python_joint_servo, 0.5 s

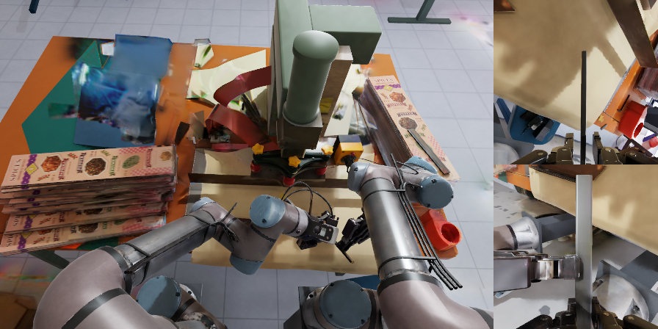R joints -100 -76 -128 -111 120 139, 158 -266 179, -52 60 -60, 8 -67 -74, 19. L joints -126 -81 -142 -16 61 103, 192 -227 171, 8 -67 -74, 52 -60 60, 23. Camera -124 19 1043, 54 0 -84, 2 -100 1
right.servo_j([-1.749, -1.328, -2.242, -1.934, 2.101, 2.429])
right.gripper.move(0.019)
left.servo_j([-2.200, -1.413, -2.470, -0.271, 1.060, 1.789])
left.gripper.move(0.023)

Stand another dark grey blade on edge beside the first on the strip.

right.gripper.move(0.001)
left.servo_j([-2.203, -1.423, -2.469, -0.261, 1.061, 1.789])
left.gripper.move(0.000)
